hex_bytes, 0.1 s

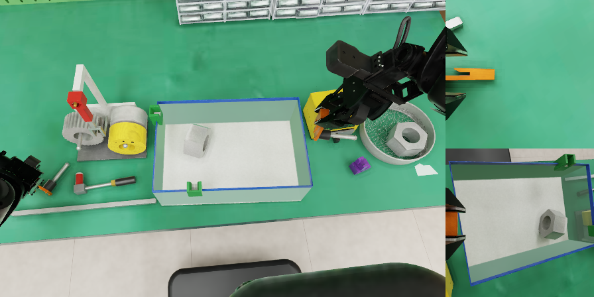R 221 613 358, -48 88 6, 13 0 99, 26. L -519 794 274, -45 86 23, 46 0 89, 43. Camera 862, 0 91 42, 100 0 0

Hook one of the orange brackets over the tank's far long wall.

84C8437F778E8028BAFFF80080080080080080096E
